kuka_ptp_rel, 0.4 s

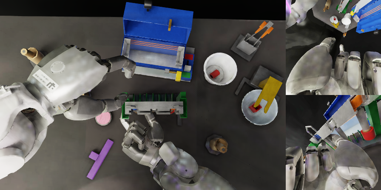R joints 19 -28 25 92 76 11 -7, 393 41 109, 93 17 31, 18 -98 1, 11, tips -48 -78 195, -46 -94 195, -29 -70 100, -9 -76 95, 9 -85 85. L joints 104 -69 -2 126 -65 10 -19, 398 50 388, 6 -58 -81, 96 -18 20, 27, tips -46 78 194, -44 113 193, -23 78 97, -4 79 91, 17 85 83. Camera 302 11 866, 16 1 -99, 4 -100 -1

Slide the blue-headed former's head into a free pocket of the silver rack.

R: PTP_REL {A1 0.01, A2 -0.06, A3 -0.02, A4 0.03, A5 0.01, A6 -0.07, A7 -0.08}
R: GRIP(23.2)
R: SET_thumb({thumb_x -2.7, thumb_y 4.7, thumb_z 2.5})
R: SET_index({index_x -1.5, index_y -3.6, index_z 1.8})
L: GRIP(30.2)
